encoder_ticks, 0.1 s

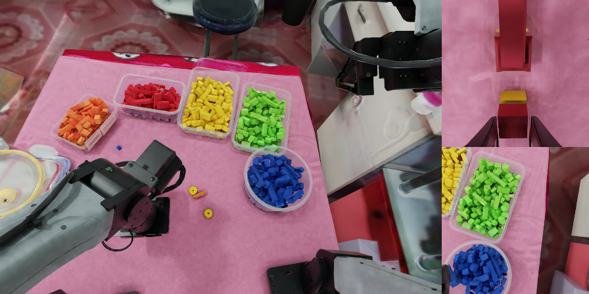R joints -12 77 99 -83 -5 -10, 280 -277 313, 48 -1 -88, -1 -100 0, 98. L joints -39 79 41 -52 0 -34, 156 106 36, 0 0 -100, -8 -100 0, 24. Camera 66 12 560, 43 -15 -89, -14 -99 9
1907,2930,3172,1103,1987,1932,98,1604,2950,2516,1456,2048,1661,24

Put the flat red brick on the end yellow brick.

1907,2930,3172,1103,1987,1932,98,1602,2937,2538,1442,2046,1659,35
